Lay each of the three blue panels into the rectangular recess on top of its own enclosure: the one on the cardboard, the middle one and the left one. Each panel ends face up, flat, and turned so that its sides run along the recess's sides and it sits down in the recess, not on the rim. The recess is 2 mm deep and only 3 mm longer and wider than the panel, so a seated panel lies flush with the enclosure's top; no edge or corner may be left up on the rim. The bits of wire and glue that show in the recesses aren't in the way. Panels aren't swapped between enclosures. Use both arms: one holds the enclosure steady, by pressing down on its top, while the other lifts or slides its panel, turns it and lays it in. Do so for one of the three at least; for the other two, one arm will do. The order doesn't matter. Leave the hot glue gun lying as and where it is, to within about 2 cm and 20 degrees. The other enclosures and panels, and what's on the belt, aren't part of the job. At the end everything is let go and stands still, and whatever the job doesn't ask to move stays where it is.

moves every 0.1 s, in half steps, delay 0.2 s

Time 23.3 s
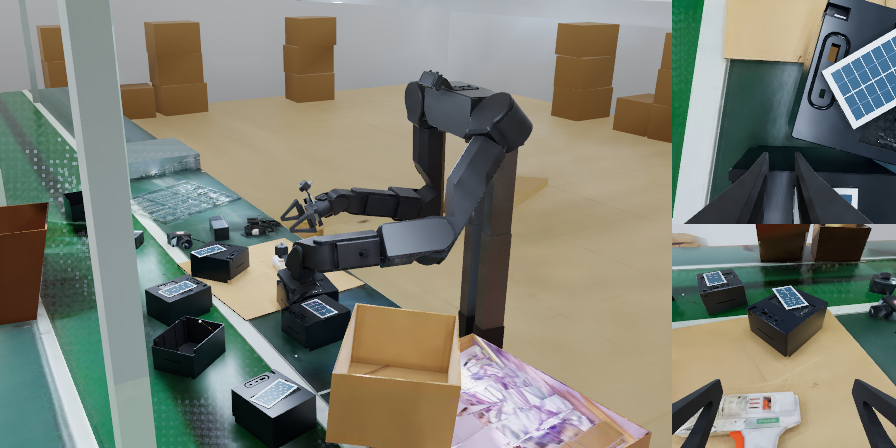C520 R461683748411534469466499594099e571682799 L472699648473591532578500563020e558645626

L515508488
L519508488
L523508485501498498500
L526510482501496498500
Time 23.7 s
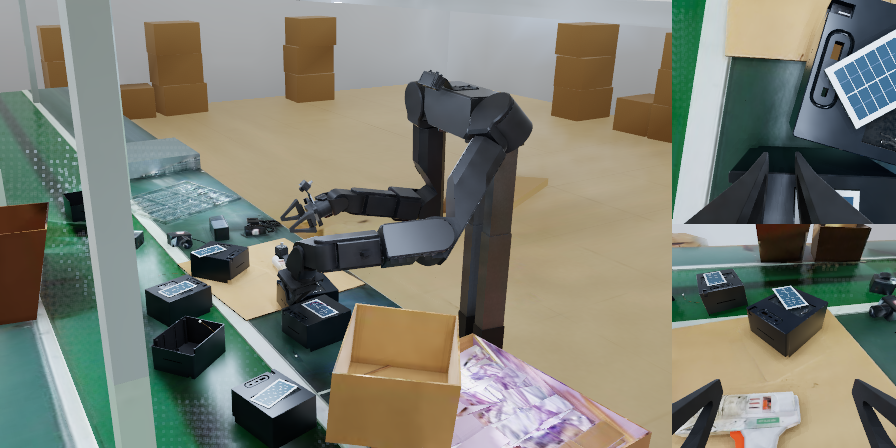C520 R461683748411534469466499594099e571682799 L473699648473591531577501564020e559645626

L524512481501494498500
L523512483
L523512483499496497500
L523512485
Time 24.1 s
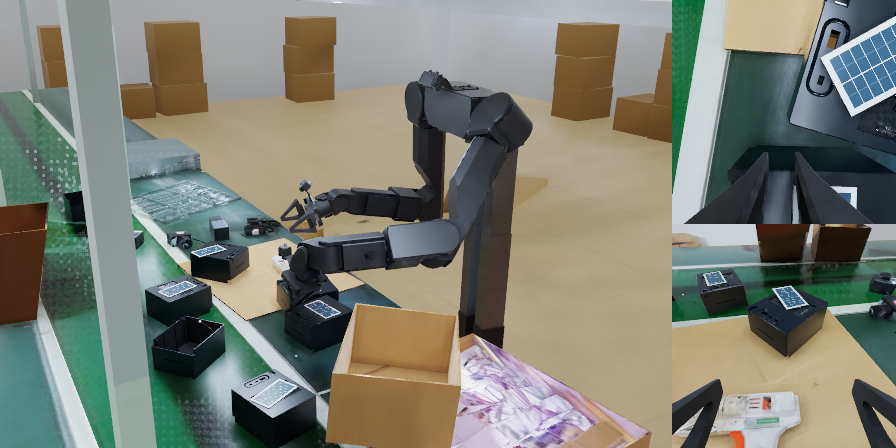C520 R461683748411534469466499594099e571682799 L475698647472591531576501565020e562646625

L519512488
L517512489
L514514490
L514514490
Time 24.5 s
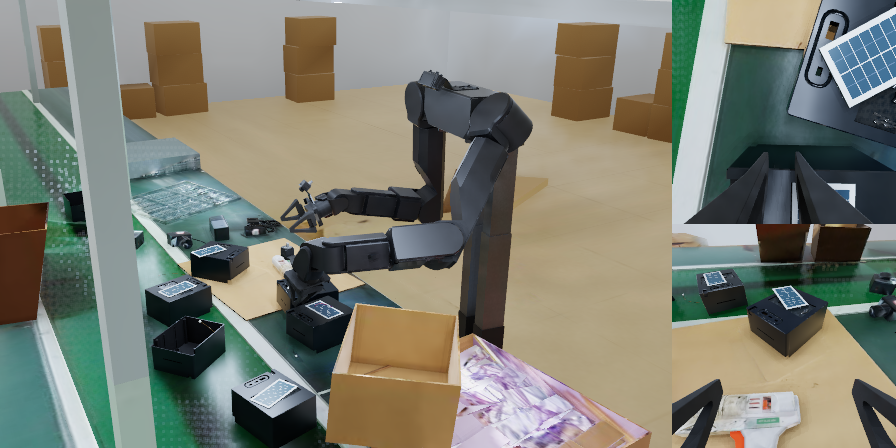C520 R461683748411534469466499594099e570682799 L476698646472591530576502565021e564647624

L514512492
L514512492
L514514492
L514514492
R507502469503490491500 L518492498508486503500
R514504439507480481500 L520472503514474509500
R507490441503482491500 L520472503509482510500
R503480439503482492495 L513470517509484516493
R512492432507478486495 L511472529512476519493
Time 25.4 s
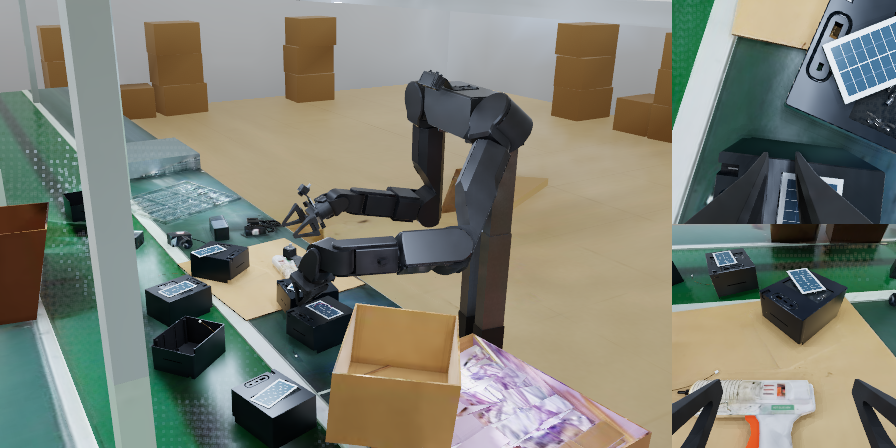C520 R463685742417543464460499592099e568682798 L479697645467589531567499574021e570651624

R509488440505480491500 L519484528510484514500
R507488441505482491500 L523492530508486514500
R514498433510478484500 L516480527510476521500
R508492439505480491500 L515478529508484518500
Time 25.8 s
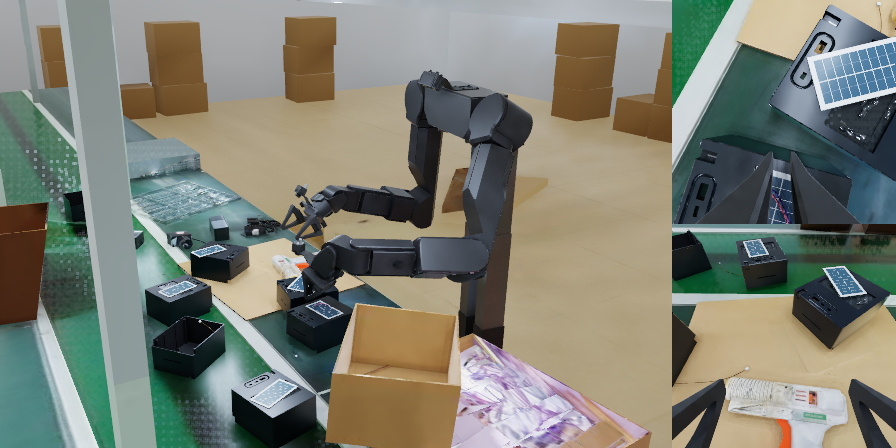C520 R465685732426552457449499586094e561682796 L482695649456584531556499583013e580658627

R504492437505482491494 L522490538507486515500
R515508431511478483494 L513482539507478522500
R511500434507482488500 L513480539508486518500
R508492431506482489500 L520490544509486516495
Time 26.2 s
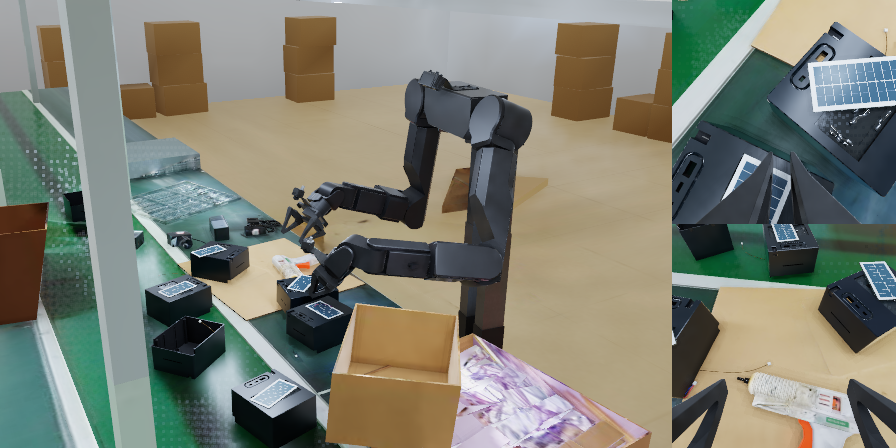C520 R467685722437562453438498579090e554681793 L485694651442578525541501591013e590665632

R518504428512478485500 L514482533507476522495
R513500435506482489500 L517484534508484518500
R512498432508482490493 L520494544509486516500
R518508428514478484493 L514486531504476523500
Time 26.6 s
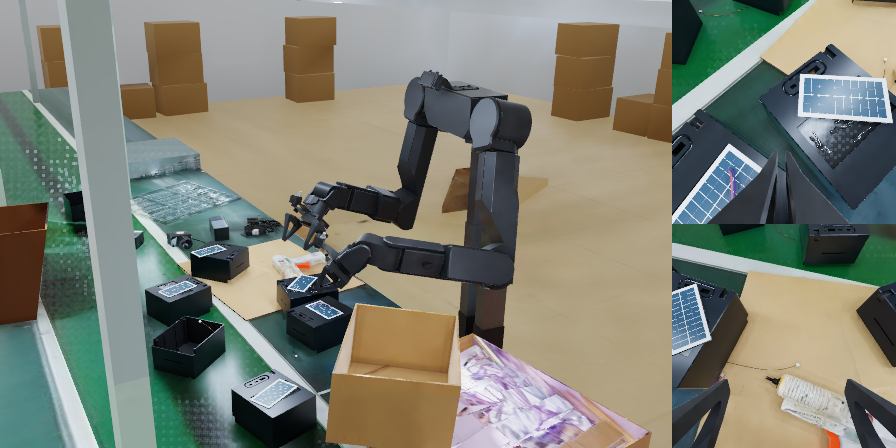C520 R469685711449570450429498570088e546680787 L489693656431570519527501596006e599672640

R512500432509480488500 L515488533506484517500
R511498429509480493500 L521498542507486515500
R518514432515478488500 L516494527503476522500
R515512437510482489500e449478471 L517496534505484517500
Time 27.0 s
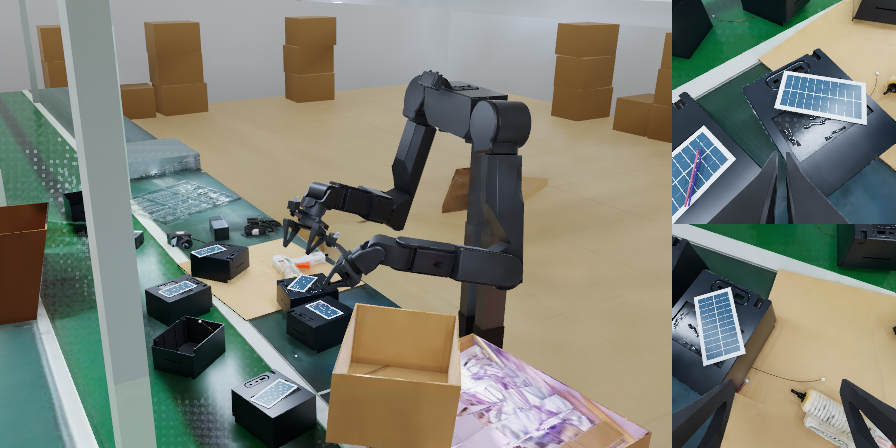C520 R472685700461578450421499561081e538678779 L492694661422562510513501599006e607677651

R513508435510482491494e445472469 L519510541506486513494
R512520445517480494494 L511502523500480517494
R508524450518482492500 L515504535505484515500
R509512463508490495500 L512506530505494508500
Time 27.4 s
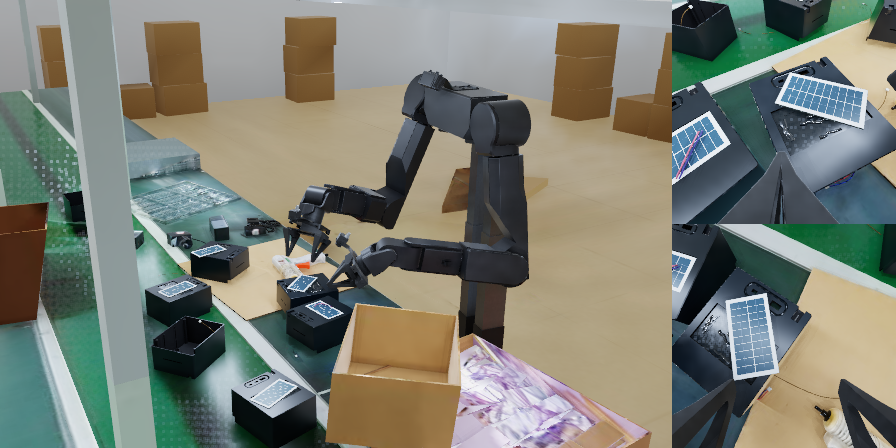C520 R475687689473584453413500550077e530674773 L495694664415552497498503600000e613680661

R512508462504490495500e468480484 L503498516
R512512468506490496500e463476491 L495490509
R501512475511490500500 L495492507
R493512489509494499500 L495492507
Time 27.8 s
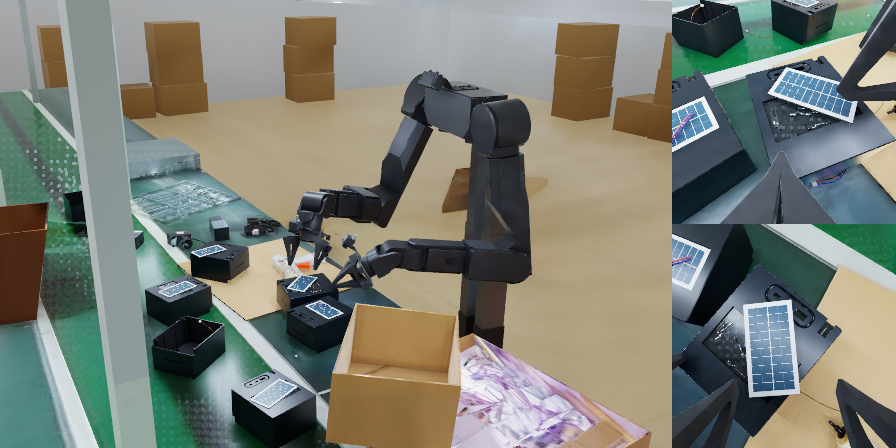C520 R477690681481588456410502543075e524671769 L497696667413548493492500600000e616682668

R500514489508494496500 L495492507
R504510484507494498500e472480496 L495490507
R503504480505494498500e468476495 L495492507
R499504485506492502500 L495492507
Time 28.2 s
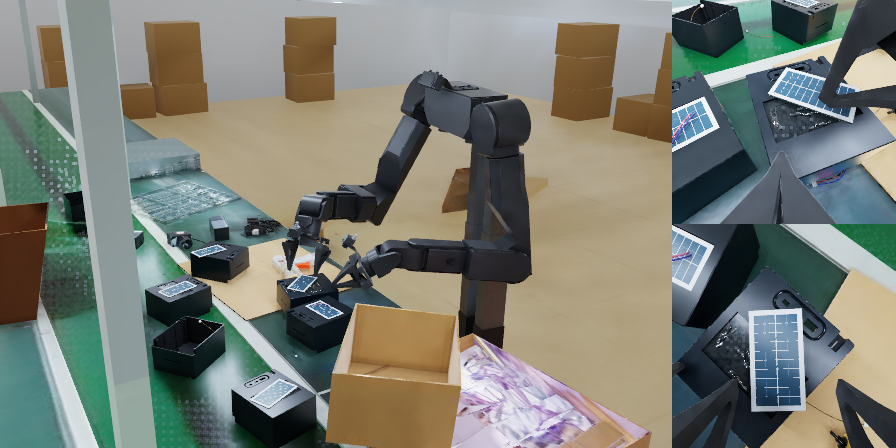C520 R477692678484590459408501539075e520668767 L497696667413548493492500600000e616682668

R492510497506496500500 L495492507
R497512501506498500500 L495492507
R498504499e484488503 L495492507
Re486490503 L497492503
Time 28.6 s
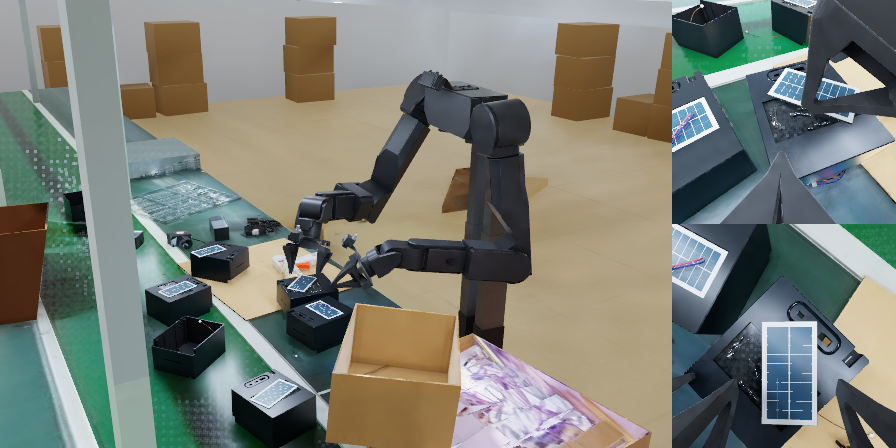C520 R478693675486591461407501536075e516665765 L497696667413548493492500600000e616682668

R492500504 L499494502
R488502509
R490502509
R490502509
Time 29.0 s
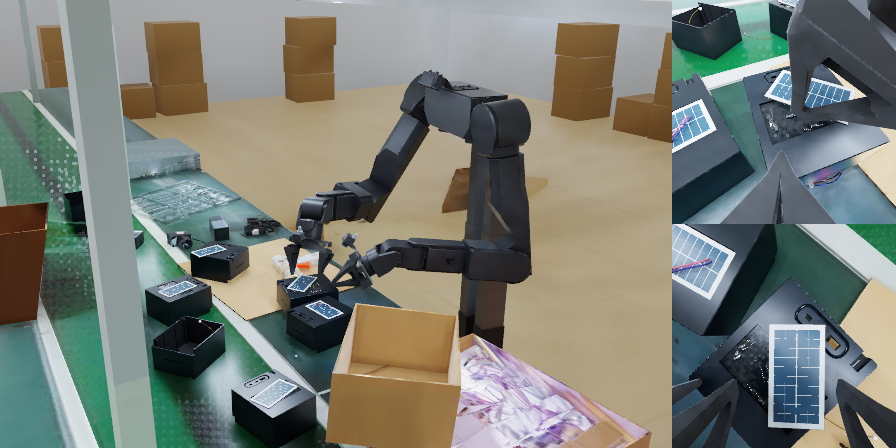C520 R479693674486591461406501535075e515664765 L497696668412548494493500600000e616682668

R490502509
R490502509
R490502509
R492502505
R495502502
hold
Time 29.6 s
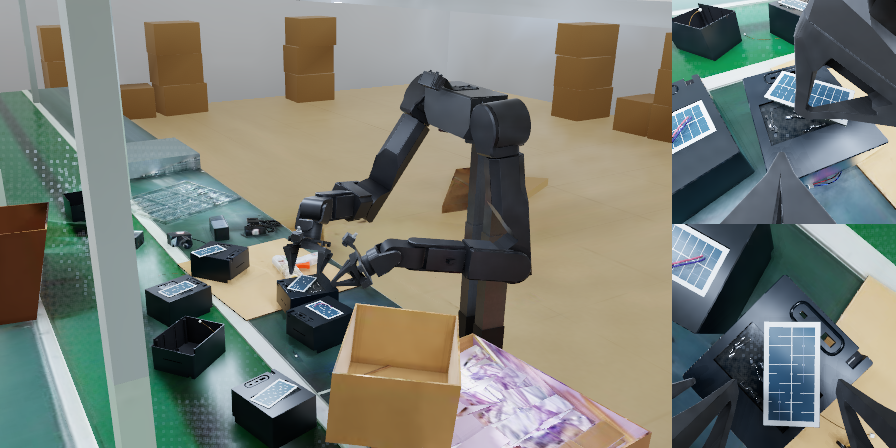C520 R479693675486591462406500535075e515664766 L497695668412548494493500600000e616682668

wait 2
L496504499
L492510499
L492514499
L494518498
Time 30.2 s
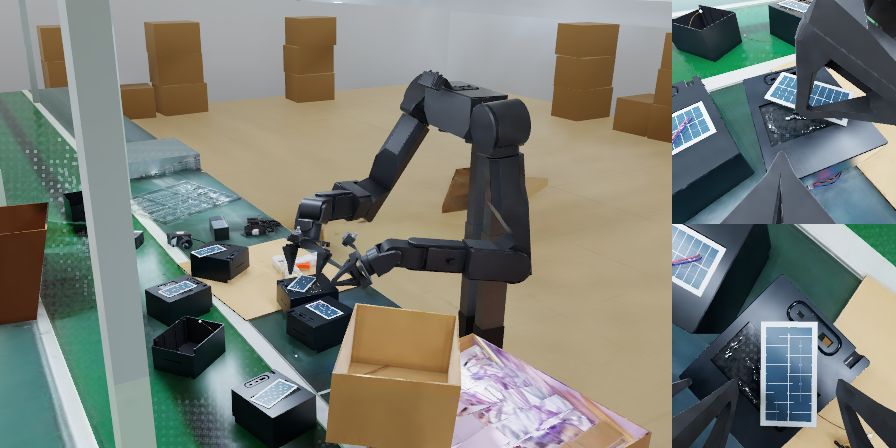C520 R478693675486591462406500535075e515664766 L497695668412547494493500600000e616682668

L494520498
L494520498
L496522499
L496522499
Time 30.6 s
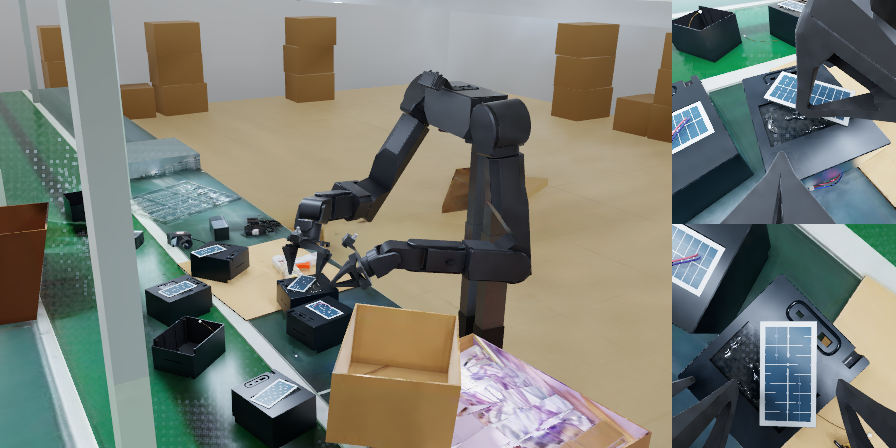C520 R478693675486591462406500535075e515664766 L496696668412546494493500600000e616682668

L496522499
L496524499
L500500500500500500500
L500500500
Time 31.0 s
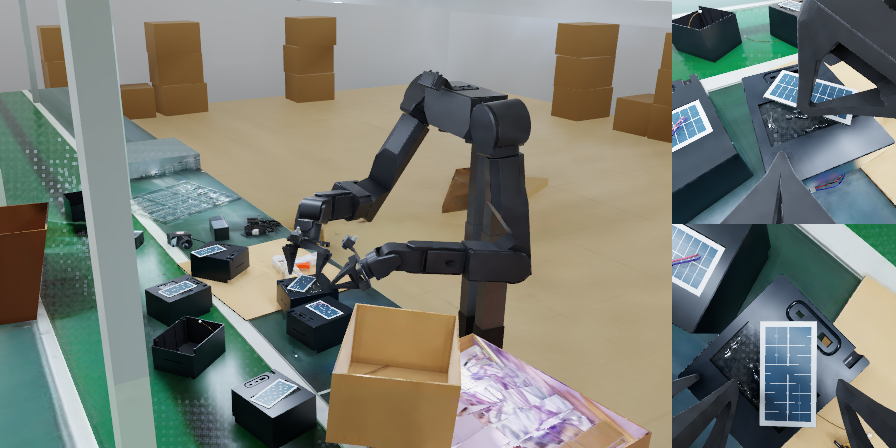C520 R478693675486591462406500535075e515664766 L496697668411545493493500600000e616682668

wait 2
L500506500
L500510500
L500510500
L500510500
L502510501
L502510501
L502510501
L500508500
L500508500
L500510500
L500510500
L502510501
L502510501
L502510501
L500508500
L500508500
L500508500
L502508501
L502508501
L500508500
L500508500
L500508500
L500508500
L500508500
L502508501
L500508500
L500508500
L500510500
L500514500
L502514501
L502514501
L502512501
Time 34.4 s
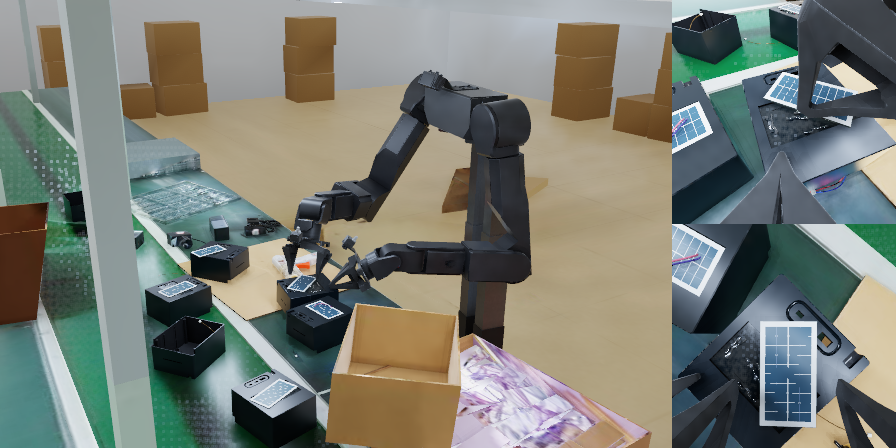C520 R478693675486591462406500535075e515664766 L496697668410544493493501600000e616682668

L502512501
L502512501
L502512501
L502512501
L502510501
R500504500501500503500 L502510501
R498510499502502505500 L502510501
R498512499502502505500 L500510500
R503514499e490492505 L500510500
